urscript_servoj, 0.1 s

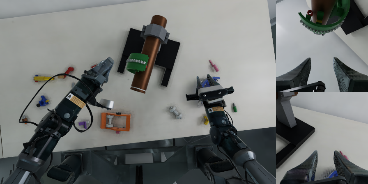R joints 9 89 -19 13 -34 -21, 348 -279 126, 87 1 -49, 13 -97 22, 36. L joints -23 89 -49 42 -22 83, 400 83 254, 76 -56 -31, 7 55 -83, 50. Camera 296 -17 696, 2 1 -100, -5 -100 -1
servoj([0.1652, 1.5479, -0.3231, 0.2241, -0.5897, -0.3625]) # right
rq_move(164) # right
servoj([-0.4002, 1.5494, -0.8475, 0.7365, -0.3754, 1.4511]) # left
rq_move(128) # left

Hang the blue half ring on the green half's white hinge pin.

servoj([0.1862, 1.5251, -0.2699, 0.3555, -0.5395, -0.3486]) # right
rq_move(163) # right
rq_move(127) # left
